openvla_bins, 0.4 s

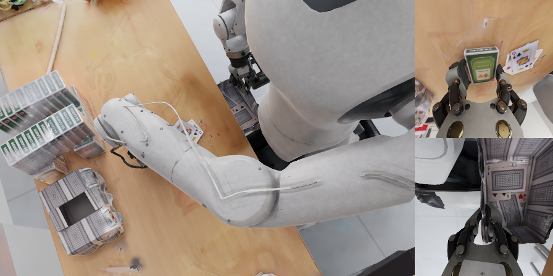R 131 -161 1051, 24 71 66, -88 45 -16, 7. L -153 34 867, 8 29 95, 79 -60 11, 59. Camera 852, 0 -35 -94

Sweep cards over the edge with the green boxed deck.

128 128 128 128 128 128 0 133 127 133 128 128 129 156
